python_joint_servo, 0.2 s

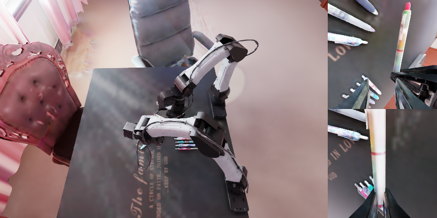R joints 27 88 53 -43 -11 63, 251 -65 72, 10 27 -96, -55 -79 -28, 12. L joints -22 123 95 -69 42 5, 311 -20 92, -35 -58 -73, -28 -68 68, 35. Camera 316 455 948, -1 -57 -82, -100 2 0
right.servo_j([0.474, 1.539, 0.930, -0.743, -0.195, 1.095])
right.gripper.move(0.012)
left.servo_j([-0.385, 2.154, 1.656, -1.208, 0.739, 0.092])
left.gripper.move(0.035)

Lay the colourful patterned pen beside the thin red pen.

right.servo_j([0.465, 1.498, 0.916, -0.704, -0.232, 1.066])
right.gripper.move(0.006)
left.servo_j([-0.407, 2.253, 1.754, -1.272, 0.869, 0.166])
left.gripper.move(0.036)
